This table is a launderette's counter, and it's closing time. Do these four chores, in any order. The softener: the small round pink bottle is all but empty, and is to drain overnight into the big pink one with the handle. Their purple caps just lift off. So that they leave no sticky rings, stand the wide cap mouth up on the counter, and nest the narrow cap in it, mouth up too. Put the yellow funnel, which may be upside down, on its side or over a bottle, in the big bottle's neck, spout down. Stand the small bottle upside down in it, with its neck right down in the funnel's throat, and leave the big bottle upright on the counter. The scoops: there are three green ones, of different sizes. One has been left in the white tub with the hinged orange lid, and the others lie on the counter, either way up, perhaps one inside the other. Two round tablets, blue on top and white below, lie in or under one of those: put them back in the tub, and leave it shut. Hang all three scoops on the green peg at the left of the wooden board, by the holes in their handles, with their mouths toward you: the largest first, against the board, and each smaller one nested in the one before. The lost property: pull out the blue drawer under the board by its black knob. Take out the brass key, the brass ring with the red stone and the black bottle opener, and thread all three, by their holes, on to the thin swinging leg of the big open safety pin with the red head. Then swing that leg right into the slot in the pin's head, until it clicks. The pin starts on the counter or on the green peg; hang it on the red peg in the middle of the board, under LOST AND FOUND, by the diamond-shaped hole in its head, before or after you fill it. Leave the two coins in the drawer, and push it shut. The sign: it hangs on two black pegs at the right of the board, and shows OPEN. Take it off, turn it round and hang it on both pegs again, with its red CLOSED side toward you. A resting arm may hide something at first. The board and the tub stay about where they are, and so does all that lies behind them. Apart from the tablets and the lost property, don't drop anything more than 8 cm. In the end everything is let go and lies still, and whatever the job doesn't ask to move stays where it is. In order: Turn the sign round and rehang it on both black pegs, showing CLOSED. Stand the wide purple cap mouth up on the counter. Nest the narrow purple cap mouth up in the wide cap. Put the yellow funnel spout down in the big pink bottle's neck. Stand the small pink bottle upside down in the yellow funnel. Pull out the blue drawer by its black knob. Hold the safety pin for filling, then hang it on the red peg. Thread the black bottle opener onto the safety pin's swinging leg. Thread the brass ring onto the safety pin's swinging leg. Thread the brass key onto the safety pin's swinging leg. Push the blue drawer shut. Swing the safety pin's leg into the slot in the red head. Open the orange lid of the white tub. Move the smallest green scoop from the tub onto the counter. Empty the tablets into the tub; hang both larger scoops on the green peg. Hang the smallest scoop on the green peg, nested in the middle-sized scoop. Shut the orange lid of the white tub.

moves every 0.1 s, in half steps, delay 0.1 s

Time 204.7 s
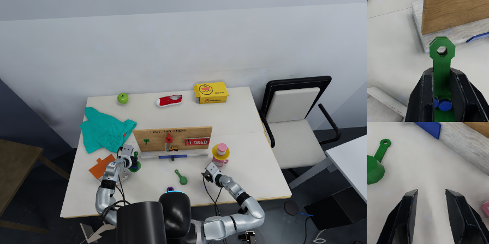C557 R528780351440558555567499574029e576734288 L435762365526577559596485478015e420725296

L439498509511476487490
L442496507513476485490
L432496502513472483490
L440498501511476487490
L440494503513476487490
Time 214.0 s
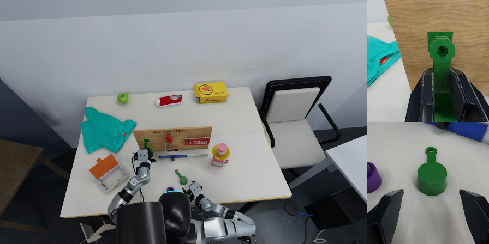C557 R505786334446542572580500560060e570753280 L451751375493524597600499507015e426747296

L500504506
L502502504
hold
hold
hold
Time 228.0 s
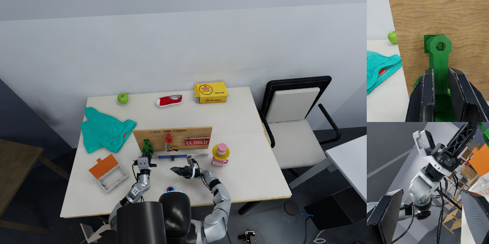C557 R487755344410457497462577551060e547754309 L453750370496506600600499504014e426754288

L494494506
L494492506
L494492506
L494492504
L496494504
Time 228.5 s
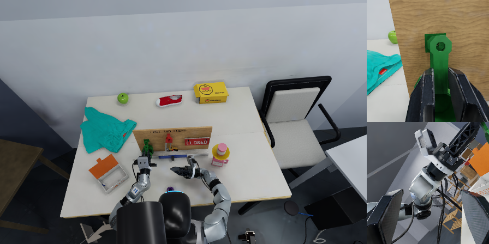C557 R487755344410457497462577551060e547754309 L452750370496506600600499504014e427754288

L496494502
L496496502
hold
hold
hold
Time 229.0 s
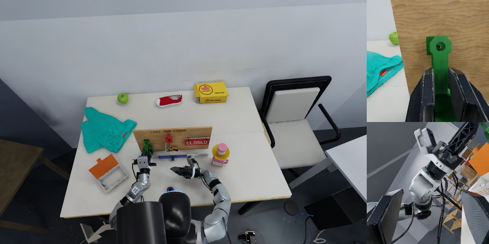C557 R487755344410457497462577551060e547754309 L452749371496505600600499505014e427754289

hold
L500502504498500502490
L500504508496498502490
L499508510
L501512510
L503514510
L503510510
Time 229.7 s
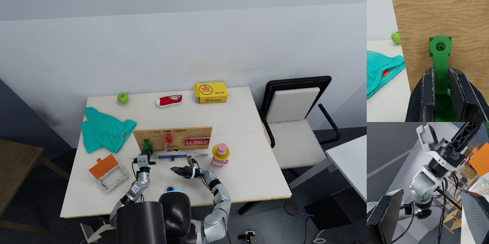C557 R487755344410457497462577551060e547754309 L451750373494507600600500506014e427754290

L503508510
L503508510
L504506508
L502504504
hold
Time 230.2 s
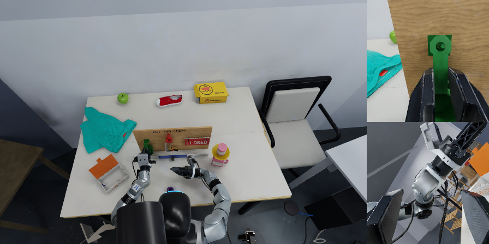C557 R487755344410457497462577551060e547754309 L451751375494507600600500506014e428754291

hold
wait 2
L502502504
L501504510
L501506516
L501508518
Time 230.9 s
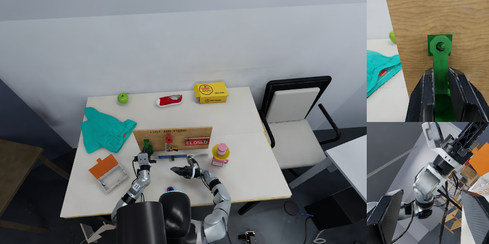C557 R487755344410457497462577551060e547754309 L451752376494507600600500506014e429754292

L499506512
L500502504
L502500500500502502514
L502498500500502502512
L502498500500502502509
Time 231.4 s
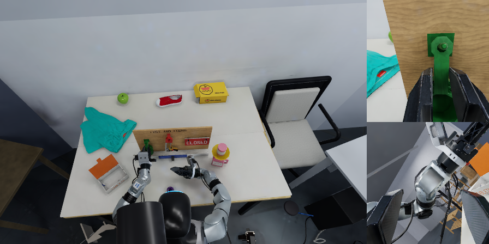C557 R487755344410457497462577551060e547754309 L451753378494507600600500506025e429755292

hold
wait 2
L503498480
L504496460
L505496446
L505492444
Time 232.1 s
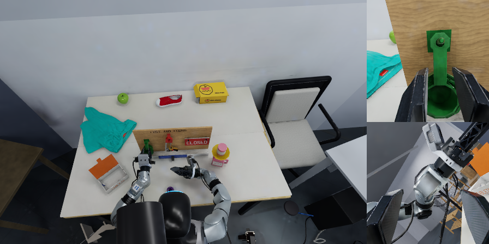C557 R487755344410457497462577551060e547754309 L451753372495507600600503505026e427753290

L474492469486498495540
L444494493474498495540
L440500505470498492540
L436504499470498490521
L426506490470496492509
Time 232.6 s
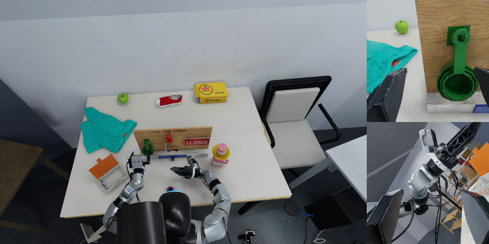C557 R487755344410457497462577551060e547754309 L442751369495521598600502505078e421747285

L415504485470496492500
L443506489478496493500
L441504487478496493500
L433504484474496493500
L415502481470494494500
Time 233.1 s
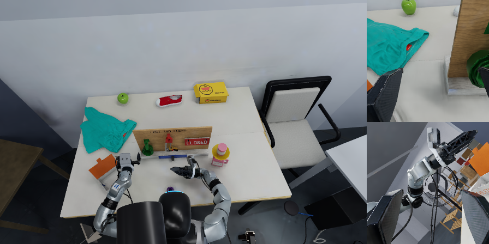C557 R487755344410457497462577551060e547754309 L427751366493539592600502507080e416737282

L417504479466496490500
L415504477466494490500
L419504476468494490500e500466508
L419512472466494492500
L415512471466494496500
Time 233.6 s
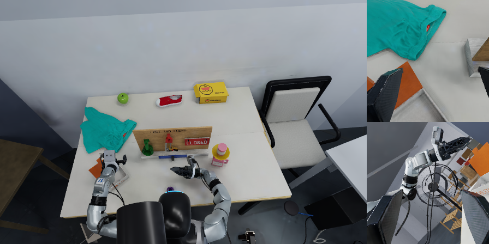C557 R487755344410457497462577551060e547754309 L413750363495557582600499507080e414728282

L416514469466492498500
L437522475474490499500
L443526473476490499500
L453518477480494499500
L455512482482494499500
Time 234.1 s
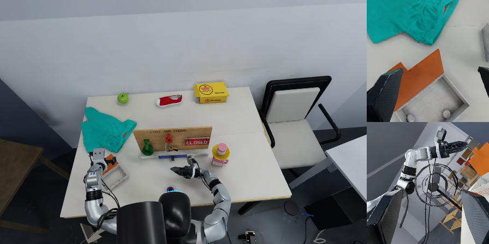C557 R487755344410457497462577551060e547754309 L400749359495570571600499509080e416722288

L459518480482494499500
L465518482484494499500
L469514482486494499500
L473512485488496499500
L473512487490496499500
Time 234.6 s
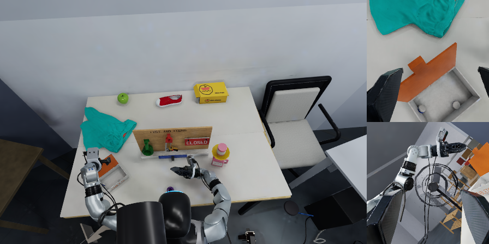C557 R487755344410457497462577551060e547754309 L395750357494576565599499510080e418719292

L475512489490496499500
L479510489492496500500
L485510489494496500500
L488510491
L494506496
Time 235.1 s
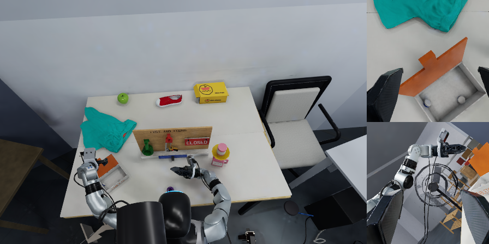C557 R487755344410457497462577551060e547754309 L392751356494578562599499511080e419718294

L494506496
L496504498
L496504498
L496504498
hold
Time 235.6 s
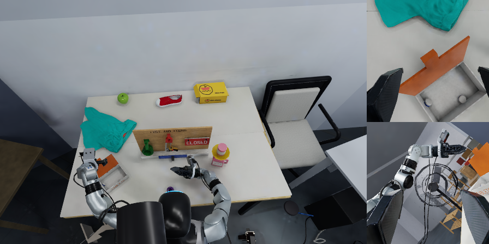C557 R487755344410457497462577551060e547754309 L391751356493579561599499512080e419719293

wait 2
L501514514512500503500
L500524528526500503500
L512520545534502502500
L515502557536502500500
L513502551524502499500
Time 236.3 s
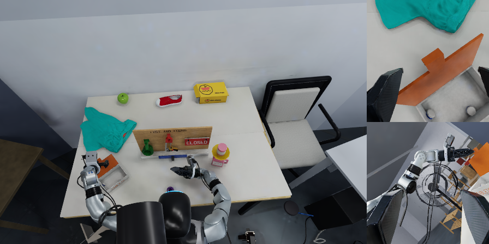C557 R487755344410457497462577551060e547754309 L391759360490571569599501513080e417724291

L510510543514502499500
L499504522506498500500
L492500506
L504498500
L518502503
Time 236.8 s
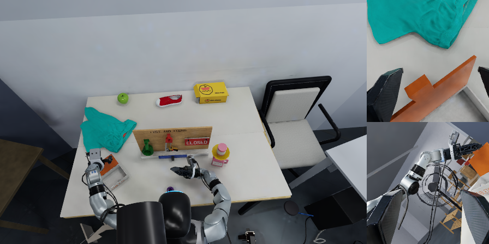C557 R487755344410457497462577551060e547754309 L392761365490568573599500513080e418727293

L528500496
L531494490
L529484484
L533478486506502496500
L533478484504502496500
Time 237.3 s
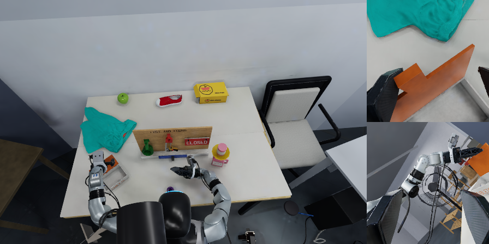C557 R487755344410457497462577551060e547754309 L396763361488568572599502514080e416728287

L533478484504502496500
L537478480504504496500
L537478476504502496500
L546482468504502496500
L554482463506502494500
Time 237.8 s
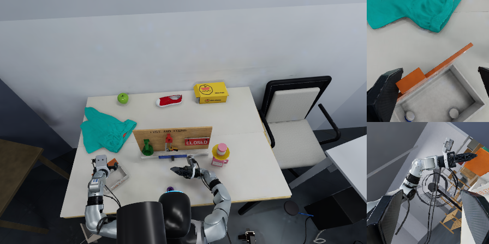C557 R487755344410457497462577551060e547754309 L402763354489570571599502514080e414728279

L558488463508504494500
L560482471512504497500e496524454
L557486477516504499500e500546460
L548496473512502501500
L535508476508502504500
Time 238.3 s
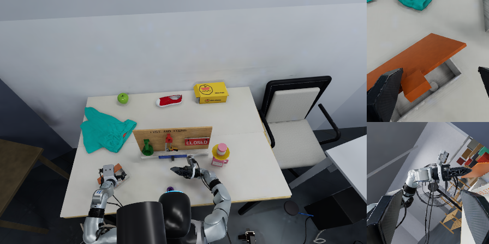C557 R487755344410457497462577551060e547754309 L413768343492570571599498513080e413731268

L527510483508502504500
L519516485506502502500
L509506490
L506506494
L504508496e504520492
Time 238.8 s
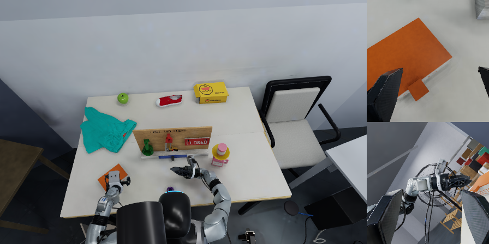C557 R487755344410457497462577551060e547754309 L418772340493568573599498512080e414736263

L504512494
L502514492
L502512494
L502512494
L504512494
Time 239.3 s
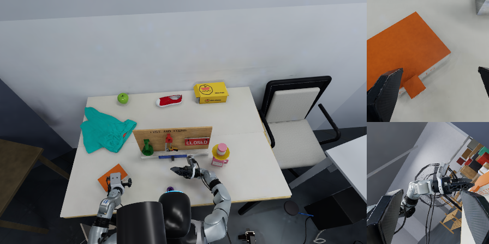C557 R487755344410457497462577551060e547754309 L419775339492568573599498512080e415740262

L502508494
L500502496
hold
hold
hold
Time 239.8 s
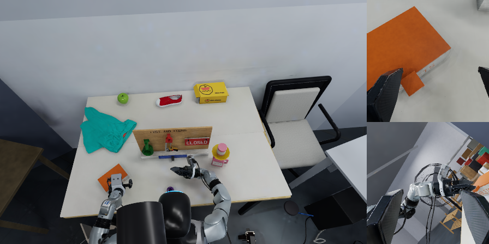C557 R487755344410457497462577551060e547754309 L419776338492568573599498512080e416740262

hold
hold
hold
hold
hold
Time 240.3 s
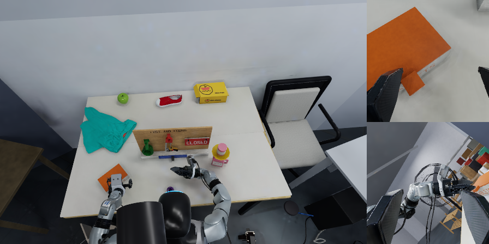C557 R487755344410457497462577551060e547754309 L419776338492567573599499512080e416740260

hold
L487486477
L476474457
L474464455
L478470469
L477486473
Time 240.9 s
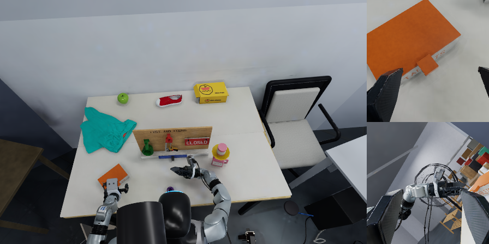C557 R487755344410457497462577551060e547754309 L415773330492568573599499512080e417737254

L475496475
L479498479
L483500481
L485502483
L485502485
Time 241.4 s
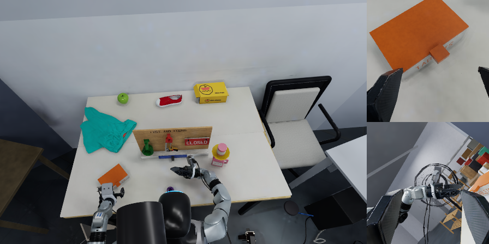C557 R487755344410457497462577551060e547754309 L411773325492567573599499512080e419736248

L487504487
L485504485
L485504485
L489504489
L492502496
